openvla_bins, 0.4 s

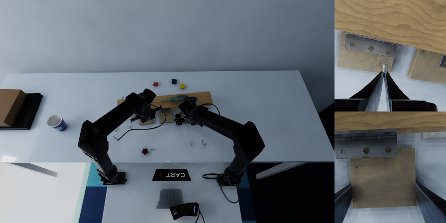R 122 45 1024, -2 9 100, 99 -10 3, 80. L -96 41 989, 15 35 93, 92 -39 0, 4. Camera 933, -1 -49 -87

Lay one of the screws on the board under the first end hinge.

125 122 131 128 128 128 113 118 125 130 129 133 135 4
